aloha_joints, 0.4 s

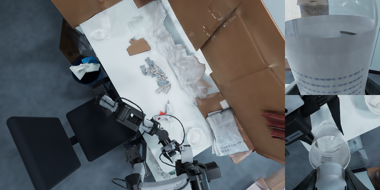R joints -17 86 91 -95 1 -81, 232 -301 217, 1 -2 -100, 90 -43 1, 33. L joints -59 133 65 64 28 1, 225 -299 93, 5 -100 -5, -100 -5 0, 65. Camera 164 -9 1060, 8 13 -99, 87 -49 0
[-1.032, 2.317, 1.137, 1.126, 0.489, 0.022, 0.66, -0.290, 1.505, 1.592, -1.650, 0.011, -1.411, 0.33]

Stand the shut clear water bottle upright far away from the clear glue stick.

[-1.032, 2.317, 1.137, 1.126, 0.489, 0.023, 0.58, -0.307, 1.513, 1.561, -1.626, -0.006, -0.637, 0.20]
